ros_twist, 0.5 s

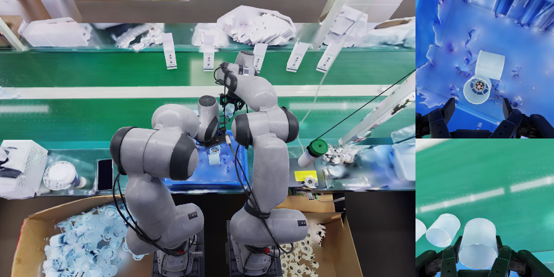R 655 -103 83, -29 17 -94, -26 -96 -10, 55. L 444 -6 102, -5 -9 -99, -34 94 -7, 78. Camera -107 46 1220, 46 -2 -89, -2 -100 1

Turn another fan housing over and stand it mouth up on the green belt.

right_twist: {linear: {x: 0.001, y: 0.001, z: -0.018}, angular: {x: -0.11, y: 0.03, z: 0.00}}
right_gripper: {position: 0.015}
left_twist: {linear: {x: -0.012, y: -0.010, z: -0.011}, angular: {x: 0.11, y: -0.06, z: -0.07}}
left_gripper: {position: 0.078}
